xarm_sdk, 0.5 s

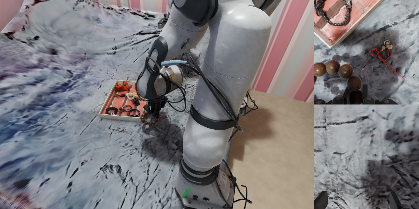R 370 -448 214, 0 0 -100, 11 -99 0, 89. L 272 51 83, 3 -4 -100, -48 -88 2, 21. Camera -21 701 767, 30 -69 -66, -91 -40 0
right.set_servo_cartesian([370.1, -447.7, 214.2, -179.9, -0.3, 6.1])
right.set_gripper_position(848)
left.set_servo_cartesian([271.5, 51.4, 83.4, 178.7, -2.5, -28.3])
left.set_gripper_position(196)

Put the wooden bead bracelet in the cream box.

right.set_servo_cartesian([370.2, -447.6, 214.1, -179.9, -0.3, 6.1])
right.set_gripper_position(850)
left.set_servo_cartesian([269.8, 64.0, 85.4, 180.1, -1.6, -28.9])
left.set_gripper_position(0)
